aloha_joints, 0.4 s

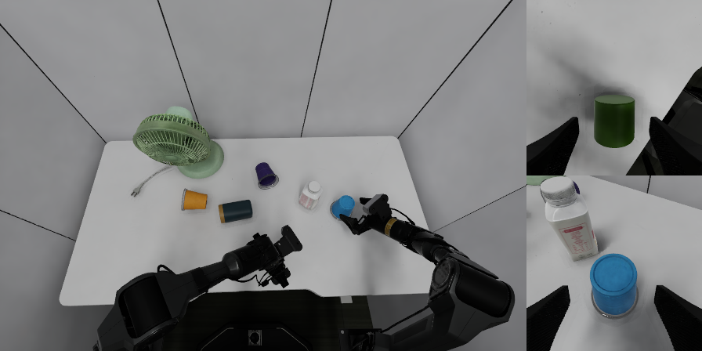R joints -28 111 -47 -93 -46 42, 389 -328 77, 62 50 -60, 60 -80 -4, 89. L joints -60 119 -82 2 48 0, 228 -63 57, 8 -14 -99, -86 -50 0, 76. Camera 79 -19 885, 47 -2 -88, -1 -100 2
[-1.040, 2.076, -1.427, 0.040, 0.836, -0.003, 0.76, -0.489, 1.944, -0.814, -1.618, -0.807, 0.730, 0.89]

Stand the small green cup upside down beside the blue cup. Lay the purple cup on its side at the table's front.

[-0.990, 2.004, -1.475, 0.047, 0.881, -0.149, 0.76, -0.375, 1.694, -0.550, -1.371, -0.561, 0.835, 0.84]
